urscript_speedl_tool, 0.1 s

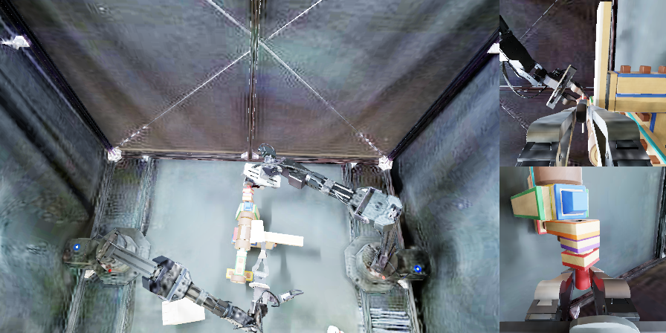R 17 1102 472, -50 86 7, -85 -50 14, 14. L 66 1097 214, 21 1 98, 2 100 -1, 10. Camera 1246, 2 90 44, 100 -2 0

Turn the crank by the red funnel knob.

speedl(in_tool([0.000, 0.000, 0.000, 0.00, 0.00, 0.00]), a=5) # right
rq_move(255) # right
speedl(in_tool([0.004, 0.001, -0.003, 0.00, 0.00, 0.00]), a=5) # left
rq_move(255) # left
